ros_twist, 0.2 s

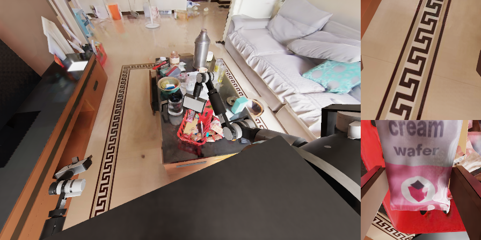R 580 -293 166, -16 20 -97, -75 -66 -1, 39. L 616 470 32, 72 1 -69, 3 -100 1, 74. Base. Head -23 54. Camera 133 -27 867, 53 -22 -82, -38 -93 1

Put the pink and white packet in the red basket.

right_twist: {linear: {x: 0.014, y: 0.010, z: -0.179}, angular: {x: 0.05, y: 0.11, z: 0.51}}
right_gripper: {position: 0.033}
left_twist: {linear: {x: 0.000, y: 0.000, z: 0.000}, angular: {x: 0.00, y: 0.00, z: 0.00}}
left_gripper: {position: 0.074}
cmd_vel: {linear: {x: 0.000, y: 0.000}, angular: {z: 0.00}}
head: {pan: 0.00, tilt: 0.00}
